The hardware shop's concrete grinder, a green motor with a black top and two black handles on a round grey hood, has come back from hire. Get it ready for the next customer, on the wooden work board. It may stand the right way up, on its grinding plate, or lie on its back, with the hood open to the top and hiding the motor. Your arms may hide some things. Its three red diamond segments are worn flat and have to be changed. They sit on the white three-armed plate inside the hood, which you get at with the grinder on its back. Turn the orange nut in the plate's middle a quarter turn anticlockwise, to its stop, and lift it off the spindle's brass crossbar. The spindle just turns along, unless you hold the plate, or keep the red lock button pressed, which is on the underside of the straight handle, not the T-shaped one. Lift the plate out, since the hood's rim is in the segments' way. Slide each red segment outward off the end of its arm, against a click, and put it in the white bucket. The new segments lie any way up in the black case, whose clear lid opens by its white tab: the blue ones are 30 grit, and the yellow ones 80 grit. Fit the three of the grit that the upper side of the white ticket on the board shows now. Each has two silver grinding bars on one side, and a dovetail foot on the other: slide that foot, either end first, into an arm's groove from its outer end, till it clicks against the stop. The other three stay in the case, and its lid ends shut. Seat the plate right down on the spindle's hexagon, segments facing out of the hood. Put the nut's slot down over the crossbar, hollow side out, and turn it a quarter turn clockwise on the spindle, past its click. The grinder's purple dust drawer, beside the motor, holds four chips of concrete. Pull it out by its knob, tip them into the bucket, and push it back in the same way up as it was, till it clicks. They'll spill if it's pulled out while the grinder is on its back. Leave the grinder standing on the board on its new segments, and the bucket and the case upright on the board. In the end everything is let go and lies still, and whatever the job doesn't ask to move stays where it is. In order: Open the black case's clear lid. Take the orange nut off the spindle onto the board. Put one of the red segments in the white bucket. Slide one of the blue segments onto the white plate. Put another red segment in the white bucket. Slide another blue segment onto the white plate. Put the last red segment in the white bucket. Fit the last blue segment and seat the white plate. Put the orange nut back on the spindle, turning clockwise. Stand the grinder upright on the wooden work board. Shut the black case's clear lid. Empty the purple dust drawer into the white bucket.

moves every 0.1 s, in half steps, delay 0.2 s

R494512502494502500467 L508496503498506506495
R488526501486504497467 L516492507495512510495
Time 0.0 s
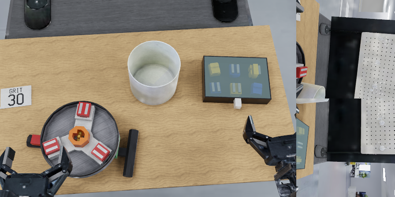C567 R568687325487507599599499513107e561651193 L443678304502509600600491499107e435641170

R484526501484504497475e529494494 L527482512493520518487e421494510
R484524501486504499493e542492495 L535478515492526523489e402492519
R480528501486502497465 L541470517492530525483
R478530500484504499466 L541472517490528523488
R482526503484504499476e530496504 L541468519492528523483
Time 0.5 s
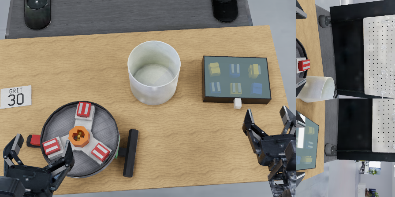C567 R566693325491519598600499509069e565650193 L448676306516518597599505483092e423641173

R484522505486504499494e541496509 L539470519492528523489
R486512501495488456500 L539470517492528523483
R490502501504474416500 L539470517492528525489
R494498502505468406500e591480521 L541470519492528525488
R494500500503468406500e586478524 L541468519492530523493
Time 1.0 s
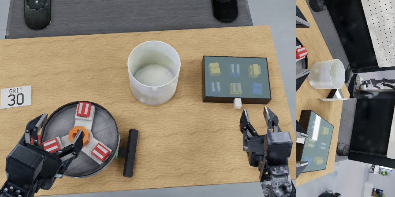C567 R564699326496529596597476511041e573649194 L458670310534533588588523458068e410641183

R492496501505466404500 L539468519494530524495
R490496501507468404500 L537470519494528526500
R492496501505468404500 L537474517494528524500
R490498501505468406500 L537474515494528524500
R484510501496482448500 L531482512494528526500
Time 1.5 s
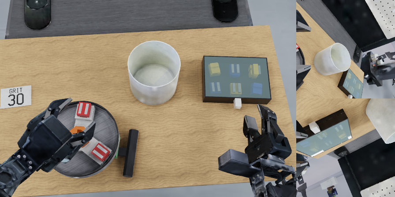C567 R564699325496530595535411529041e590644200 L467665314545550574567535435059e400643203

R482530501485498485500 L531484510496530526500
R484530503484504497500 L527492508496530526500
R486526503486504499500 L524496506494530526500
R486526503488504499500 L520502501496530526500
R488526503488506497500 L516504501498530526500
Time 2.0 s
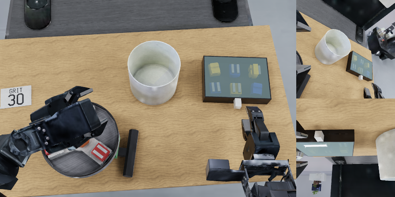C567 R561704326497538592501408539041e593645206 L475663315550565558539542418059e393639228

R488524503488504497500 L514510499496530524500
R488520503490504499500 L512510501496530524500
R494516504492504499500 L506514498496530524500
R492514501492502499500 L502514498498532522500
R498508502 L496516500497532520500
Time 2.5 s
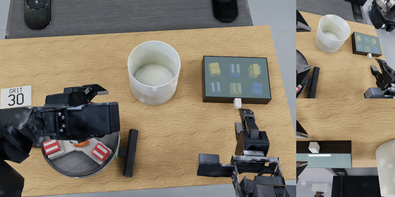C567 R558710326502548588502412548041e589648209 L479665314548578541506544410059e389629245

R498504502 L494516502497532518500
L490516503497532516500
L486518503495534516500
L480518505495534516500
L478518504495534514500
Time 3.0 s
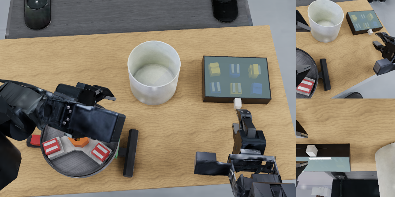C567 R557711326502550586502414550041e588648210 L479669313545586523471539413059e387621252

L476518504495534512500
L476520504495534512500
L475520506495534512500
L478518504493534512500
L478518504493534512500
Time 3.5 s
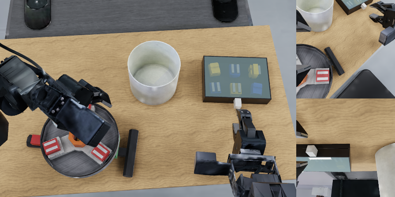C567 R557711326502550586502414550041e588648210 L474673313540592505440530426059e386616256

L480518505493536512500
L480518505493536512500
L480518505495534510500
L478518504495534510500
L478518502493536512500
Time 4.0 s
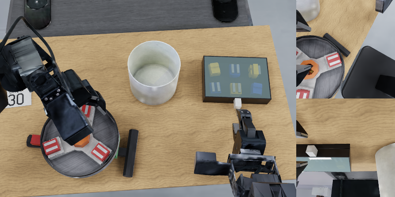C567 R557711326502550586502414550041e588648210 L469678313529595488416519449059e391615263

L480518505493536512500
L480518505493534512500
L488512503495518508500
L490510503498516506500
L486510501498524506500
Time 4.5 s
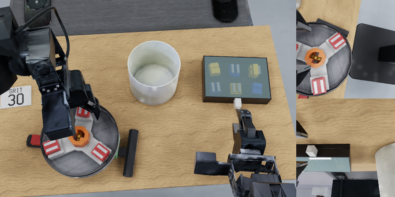C567 R557711326502550586502414550041e588648210 L464682313514596476403509476059e399614271

L488510501496524506500
L488510501495520508500e524482526
L488512503497518508500e524480526
L486510503497520508500
L490508501498516506500
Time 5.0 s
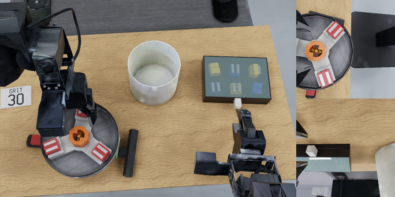C567 R557711326502550586502414550041e588648210 L461685313504596471400503495059e404613276

L496504502498508502500
hold
hold
hold
hold
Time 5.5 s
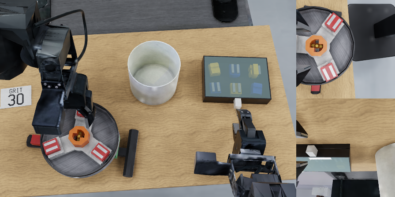C567 R557711326502550586502414550041e588649210 L459686313499595469400500504059e408612278

R503512518 L502510494
R505522538 L505522488
R508526557 L505526482
R507526567 L505522484
R504518552 L503516488
R501486540498502500500 L503516490e500496502
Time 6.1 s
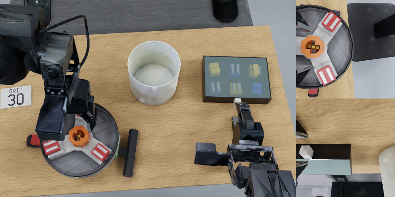C567 R559716334502551586501414551041e586650216 L460689311499595469400500504059e408613278

R499462534 L503518488500502500500e500496502
R497434534496500500500 L498516494
R500424528494498500500 L500516496
R500428526496498502500 L500514496
R502432532496500502500 L498512496
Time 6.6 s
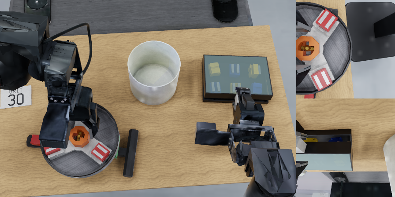C567 R559711342503555583502417555041e585651223 L461693309499595470400500505059e408614278

R501430540494500500500 L500512496
R501434542496500500500 L500512496
R502440548496500502500 L500510496
R502444554494500502500 L500508498
R502446552496500500500 L500508498
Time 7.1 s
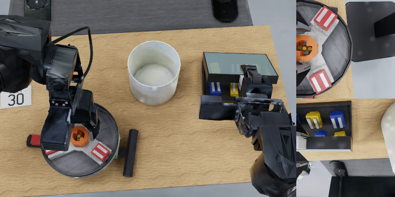C567 R559697350503562579502421562041e589649231 L460696309498595470400500505059e409615278

R502456556496498500500 L500506498500500500460
R502466558494498500500 L500502498500500500460
R504468558494500500500 L502502498500500500460
R501480536 L502502498500500500460
R500488530498500502500 L500502498500500500460
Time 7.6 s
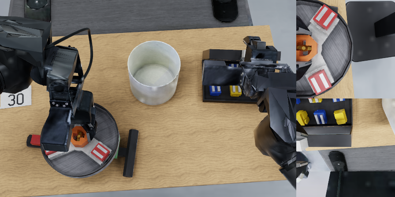C567 R560687363503567575502425567041e588647243 L460697309498595470400500505044e409615278

R498496528496500502500 L500502498500500500460
R500490530496500500500
R498492524
R499494520498498502500
R499498516
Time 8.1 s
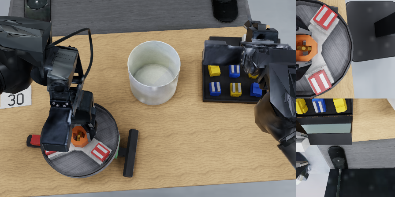C567 R560684370503569572502427569041e586646251 L460697309498595470400500505044e409615278

R501496516498500500500
R499496516
R499496516498500500500
R499498510
R500498506
